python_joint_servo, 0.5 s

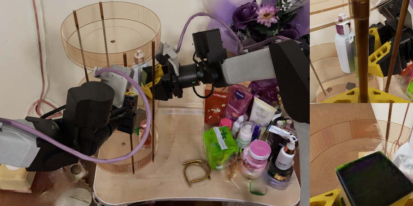R joints 24 117 75 7 -58 -30, 392 21 277, 4 95 -30, 100 -5 -2, 35. L joints -55 73 33 23 -35 -10, 287 58 331, 91 -32 -24, -34 -94 -1, 5. Camera -225 -15 806, 72 2 -69, 3 -100 0
right.servo_j([0.423, 2.043, 1.309, 0.125, -1.019, -0.521])
right.gripper.move(0.035)
left.servo_j([-0.968, 1.282, 0.573, 0.409, -0.602, -0.169])
left.gripper.move(0.005)

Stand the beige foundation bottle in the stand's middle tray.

right.servo_j([0.424, 2.031, 1.303, 0.094, -1.024, -0.536])
right.gripper.move(0.046)
left.servo_j([-0.965, 1.286, 0.572, 0.384, -0.588, -0.184])
left.gripper.move(0.000)
